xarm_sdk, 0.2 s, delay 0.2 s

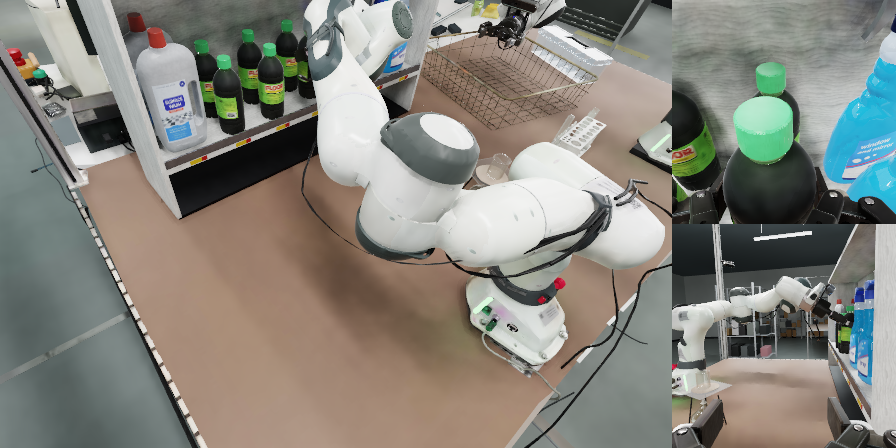R 566 -99 283, -18 98 0, 98 18 -1, 88. L 733 536 308, 85 0 -53, 1 -100 1, 65. Camera -58 1145 768, 47 -47 -75, -63 -77 9
right.set_servo_cartesian([565.7, -99.3, 282.8, -60.8, -89.4, -18.8])
right.set_gripper_position(847)
left.set_servo_cartesian([732.9, 536.5, 308.2, 179.3, -57.9, 1.0])
left.set_gripper_position(628)

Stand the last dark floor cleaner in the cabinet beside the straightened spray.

right.set_servo_cartesian([565.7, -99.3, 282.8, -63.0, -89.4, -16.7])
left.set_servo_cartesian([741.3, 538.1, 279.6, 179.4, -58.3, 0.7])
left.set_gripper_position(240)
